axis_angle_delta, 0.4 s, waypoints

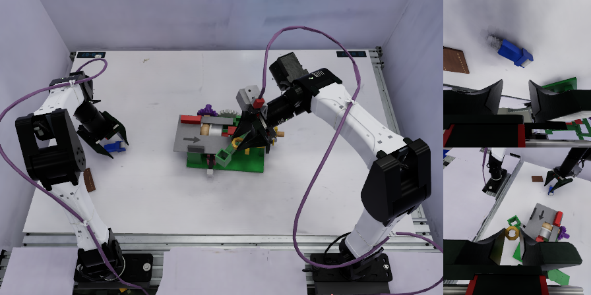R 255 -18 244, -32 88 -36, 94 34 1, 30. L 344 345 54, -4 -14 -99, 73 -68 6, 56. Camera -155 3 955, 48 2 -88, 0 -100 -2

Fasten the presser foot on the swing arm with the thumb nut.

right position: 0.0 0.0 0.0; rotation: -0.64 -0.76 0.03 0.3; gripper: 0.0
left position: 1.4 0.2 0.8; rotation: -0.14 0.02 0.99 24.2; gripper: 5.7
